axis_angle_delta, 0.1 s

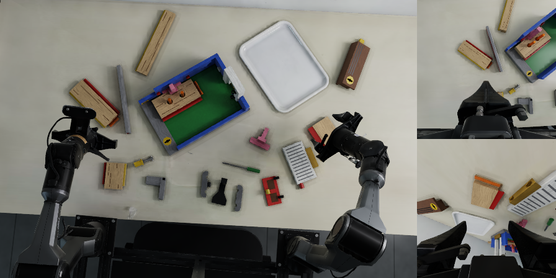R 350 -353 90, 40 32 -86, -78 60 -14, 91. L 284 301 170, 38 0 -92, -8 -100 -4, 0. Camera 127 -26 1315, 14 1 -99, 7 -100 0

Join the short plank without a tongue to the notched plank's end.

right position: 1.0 -1.2 -2.6; rotation: 0.47 0.21 -0.86 16.4; gripper: 9.2
left position: -0.6 0.6 -1.1; rotation: -0.57 -0.15 0.81 4.4
